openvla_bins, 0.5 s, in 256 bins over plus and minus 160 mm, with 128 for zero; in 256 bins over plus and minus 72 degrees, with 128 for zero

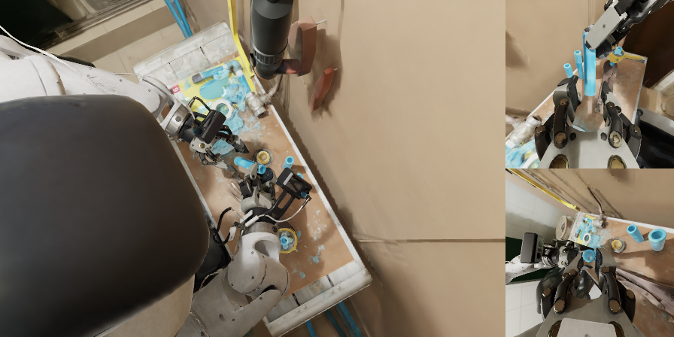R 11 2 907, -1 -80 59, 66 44 61, 21. L -32 -18 961, 84 53 9, -51 85 -15, 38. Camera 1070, 0 -17 -99

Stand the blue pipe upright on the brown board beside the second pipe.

129 129 128 128 128 128 12 111 117 126 128 128 128 94
